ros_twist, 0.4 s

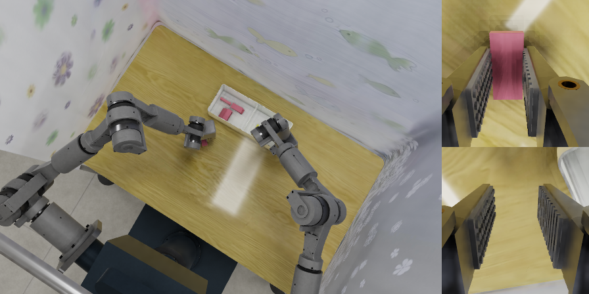R 517 -177 108, 1 -25 -97, 50 84 -21, 28. L 422 109 34, 1 0 -100, 66 -75 1, 19. Camera 239 -71 1458, 13 8 -99, 48 -88 0

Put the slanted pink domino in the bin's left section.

right_twist: {linear: {x: 0.000, y: 0.000, z: 0.000}, angular: {x: 0.00, y: 0.00, z: 0.00}}
right_gripper: {position: 0.030}
left_twist: {linear: {x: 0.156, y: -0.076, z: 0.172}, angular: {x: 0.03, y: -0.13, z: -1.03}}
left_gripper: {position: 0.014}
